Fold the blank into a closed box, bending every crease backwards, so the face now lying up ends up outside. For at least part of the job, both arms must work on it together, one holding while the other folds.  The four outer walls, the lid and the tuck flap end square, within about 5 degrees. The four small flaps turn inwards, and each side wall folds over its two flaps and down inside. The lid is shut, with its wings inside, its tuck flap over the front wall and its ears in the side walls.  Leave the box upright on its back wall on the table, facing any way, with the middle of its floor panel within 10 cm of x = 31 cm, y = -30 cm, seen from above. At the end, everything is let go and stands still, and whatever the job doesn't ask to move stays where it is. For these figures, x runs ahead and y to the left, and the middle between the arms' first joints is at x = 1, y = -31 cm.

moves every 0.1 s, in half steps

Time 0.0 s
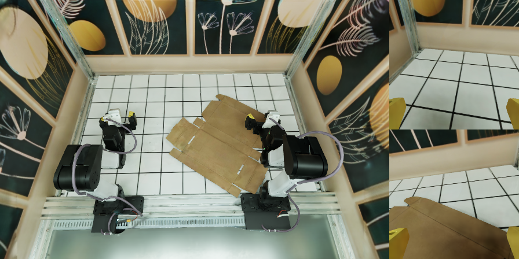C561 R579710387495519598599513502093 L417705384482516597598500519093

R499506490488494511491 L519506503490510494494
R498512478478490520491 L539512507479520489494
R496512468470484528486 L556510508471530485492
R489512466466480536490 L568500516470536481494
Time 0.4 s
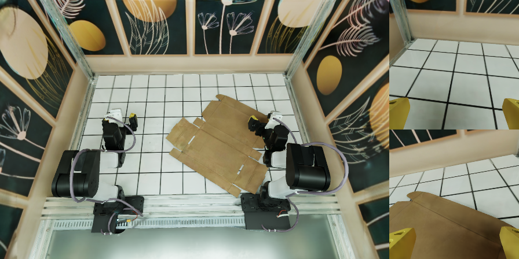C561 R581711384491526596598520503077 L420707385489526596599498512084

R482524463459476540486 L576508514467540477492
R478528464457474542491 L581522508461540477494
R476524465457474542486 L582526504459542477492
R476518463458474544491 L582518504461542477494
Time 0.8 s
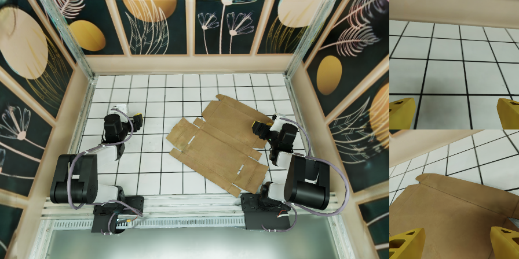C561 R581715379478542588592538505059 L429710387508543590599489497074

R476514461460472543486 L581512502463540476491
R475508459461472543491 L583514501463540476494
R472506456461472543486 L584524499459542476492
R470506454463470542490 L581530496457542476494
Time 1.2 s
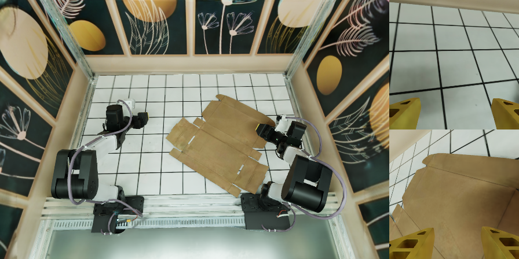C561 R581717374462552577583556502041 L439711389527556579596478482063

R472510454461470543486 L581526494459542476492
R471514450460470543491 L582520491459542476494
R471506460471476532500 L582518491461542475491
R472496470485482522500 L582516491461542477494
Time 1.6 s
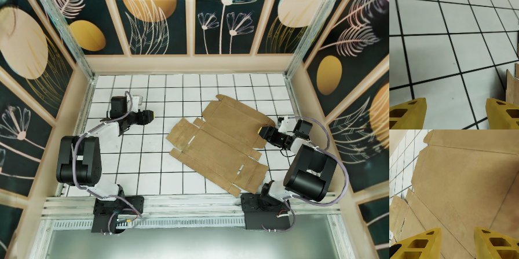C561 R580721369448558563573569497030 L449715391545565561589464473052

R476490479496486516500 L581516487461544477492
R483488490501490510500 L581514485459544477494
R488486495502492508500 L580514482459544476492
R491486496502494508500 L579514480459544476494
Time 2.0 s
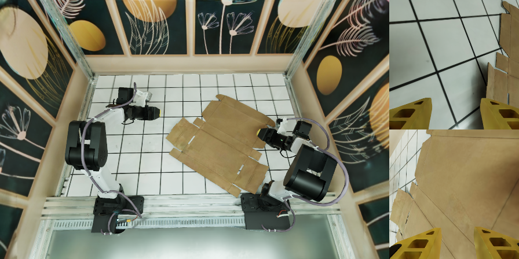C561 R578721367444557560571571498030 L458717393560569540580451465042

R494486500501496506500 L574514475459542476492
R496490501 L567510472463538476494
R498494500 L559506471468534479500
L543500468475524484500
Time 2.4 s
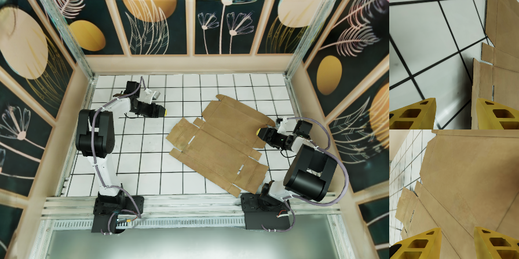C561 R577719367442555559569572500030 L466720393569569521571440462035

L538498472478522485494
L535498475480520485494
L535498483480520485500
L534500479480518485500
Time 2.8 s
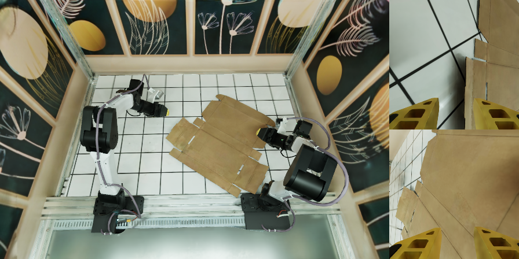C561 R577719367442555559569573500030 L469720394572568512566436461030

L535500476480518485500
L535500476480518485500
L530498480482516486500
L524496479485512489500
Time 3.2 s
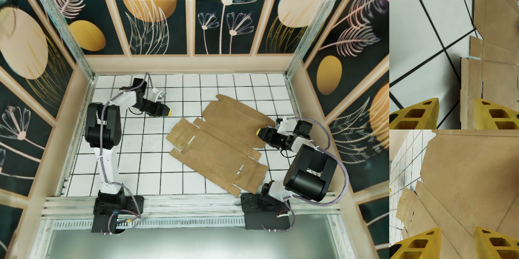C561 R577719367442555559569573500030 L472721393575566505563432461030

L517494477487510489500
L515492480489508490500
L516492483491508490500
L517492485491506490500
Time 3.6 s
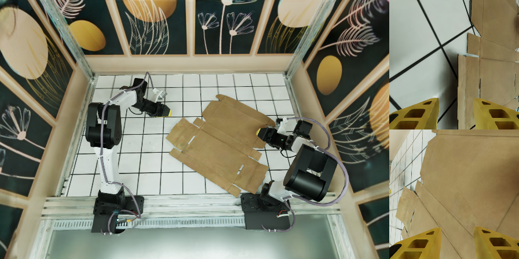C561 R577719367442555559569573500030 L473721392576565502561431462030

L513494486492506492500
L509498487495504495500
L504500493
hold
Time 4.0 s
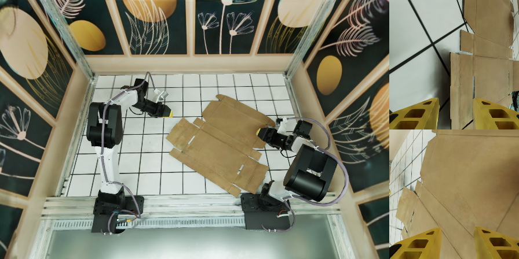C561 R577719367442555559569573500030 L474720391577563499558428462030

hold
hold
hold
L507518513
L516536523
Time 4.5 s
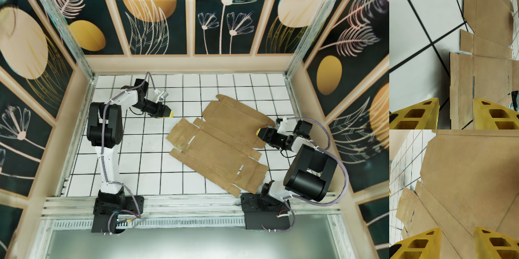C561 R577719367442555559569573500030 L475721391578563498558428463030

L525552533
L527554541
L525536535506498499500
L523518525508496500500
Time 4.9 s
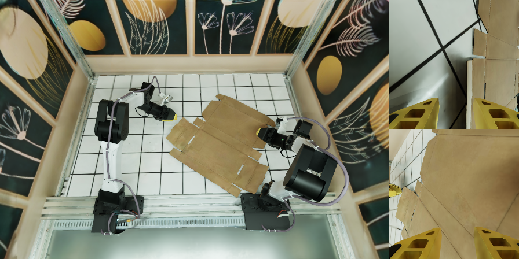C561 R577719367442555559569573500030 L479730393577563494558426464030

L522506515510496499500
L525506508508496500500
L526510497506496500500
L525512492504494501500
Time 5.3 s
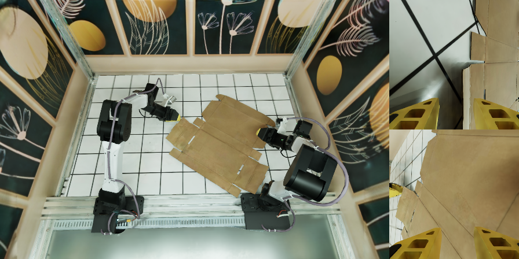C561 R577719367442555559569573500030 L483732392578563494557426463030

L526508489504494501500
L526498495508494500500
L516494500509494502500
L516496498507494504500
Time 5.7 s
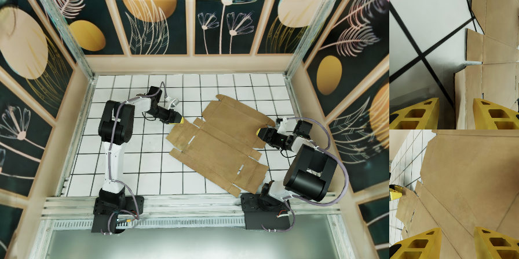C561 R577719367442555559569573500030 L487733390579561494555425463029

L514498497507494504500
L511500495508494506500
L511500493506494507500
L511502493506494507495
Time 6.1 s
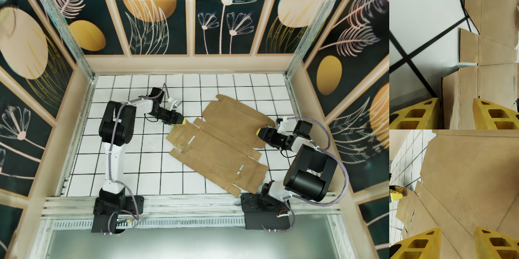C561 R577719367442555559569573500030 L490733388580560494554425463028

L509502494506494509495
L503500497506494509492
L499498502506494509492
L495498505506494509492
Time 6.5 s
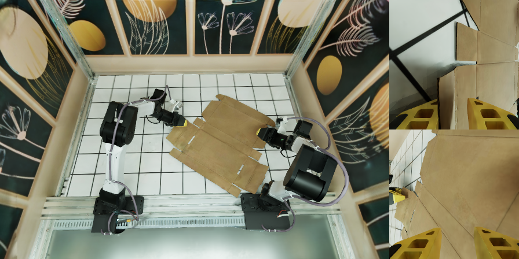C561 R577719367442555560569572500030 L492734386579561493555425463017

L492494510508492506492
L492492510508492506493
L493492512508494506494
L495486514510494506495
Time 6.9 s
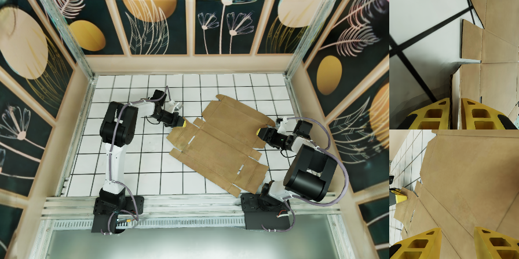C561 R577719367442555560569572500030 L491735386578563494557426465005

L497484513509496504495
L499484511508498500500
L501488510506500499500
L500494506
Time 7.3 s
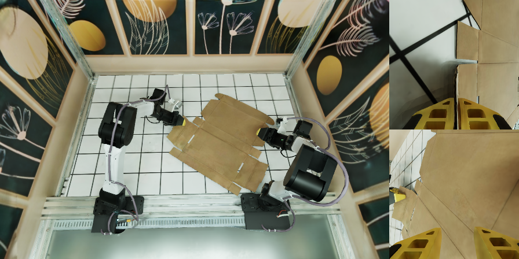C561 R577719367442555560569572500030 L491734387577564497558428463001

L499498504
L499498504
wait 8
L494498501502498500500
L485498504
L466498503500492500500
L445498502500486500500
L424496493500478500500
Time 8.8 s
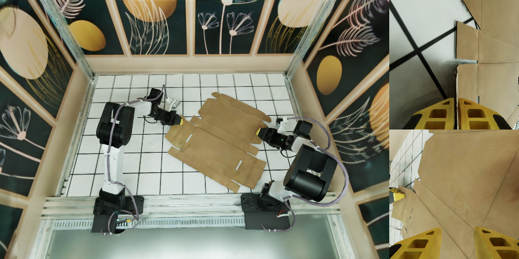C561 R577719367442555560569572500030 L486734388577564501560428465001

L414496485500474500500
L416496478500470500500
L420498477500466500500
L429502471500464500500
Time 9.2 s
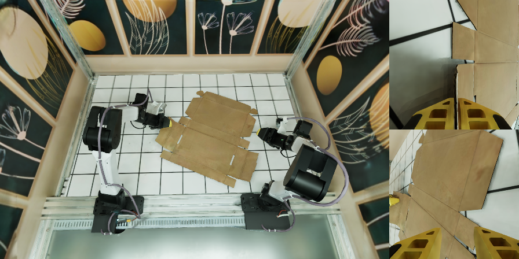C561 R577719367442555560569572500030 L473732384577563512564427474001

L433504472500462500500
L439504470500462502500
L443504469500460502500
L460504481500470502500
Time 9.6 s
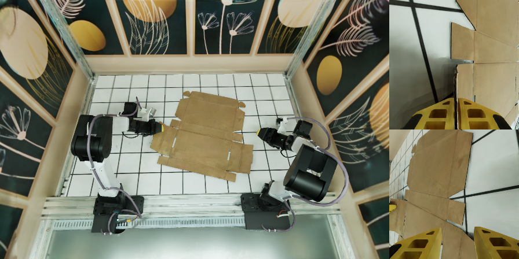C561 R577719367442555560569572500030 L464732378574563524567427485001

L466506482500470502500
L469508483500470502500
L468510473499470502500
L472506478500472502500
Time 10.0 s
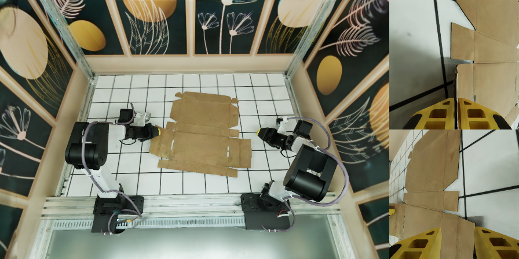C561 R577719367442555560569572500030 L461732373571563532568427492001

L475506484500476502500
L478508487500478502500
L481508488500480502500
L483508490499482502500
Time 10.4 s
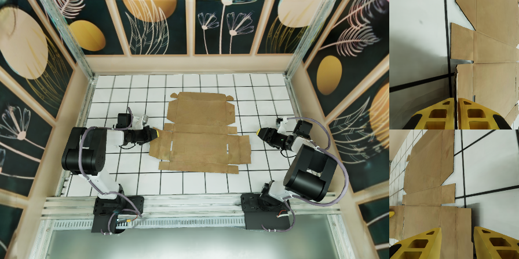C561 R577719367442555560569572500030 L459732371569563537568427496001

L482508488499482502500
L482508486499480502500
L484510487499484502500
L487510491499486502500
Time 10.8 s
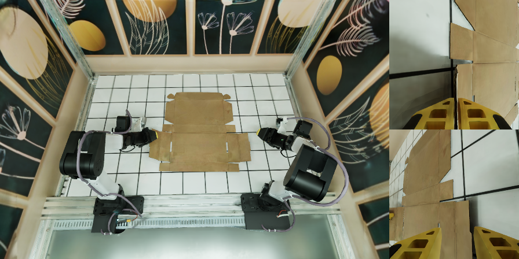C561 R577719367442555560569572500030 L458732369567563540569427499001

L489510497499490502500
L489510497499490502500
L489510497499490502500
L489510497499492502500
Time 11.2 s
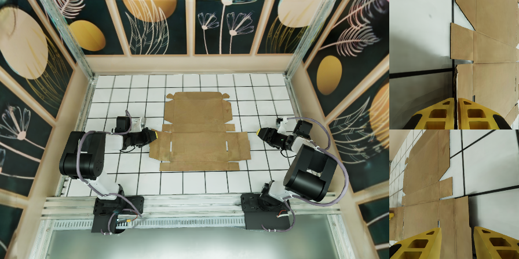C561 R577719367442555560569572500030 L458732369566563541569427501001

L491508496499492502500
L494504500
L496504499
hold
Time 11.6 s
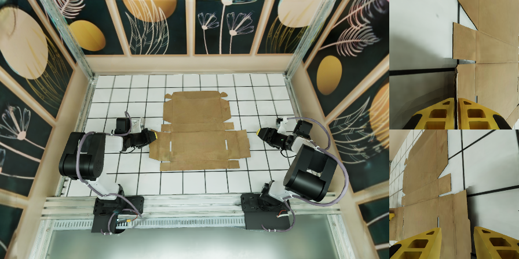C561 R577719367442555560569572500030 L457733369564563543569428503001

hold
hold
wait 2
R493516512
R486530526500498500500
